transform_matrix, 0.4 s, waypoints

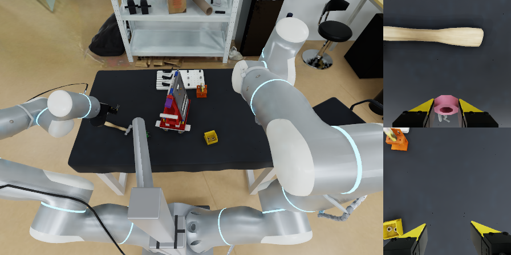R 519 -329 251, 17 3 -99, 19 -98 0, 48. L 569 368 75, 55 -16 -82, 29 96 0, 25. Camera -115 -42 965, 55 -1 -84, 1 -100 2
right matrix: 0.967 0.190 0.169 0.519 0.187 -0.982 0.032 -0.329 0.172 0.001 -0.985 0.251; gripper: 0.048
left matrix: -0.781 0.289 0.554 0.569 0.238 0.957 -0.163 0.368 -0.577 0.005 -0.816 0.075; gripper: 0.025

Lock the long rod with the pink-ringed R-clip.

right matrix: 0.967 0.190 0.169 0.519 0.188 -0.982 0.031 -0.329 0.172 0.002 -0.985 0.251
left matrix: -0.799 -0.016 0.601 0.578 -0.184 0.958 -0.219 0.376 -0.573 -0.286 -0.769 0.133; gripper: 0.000
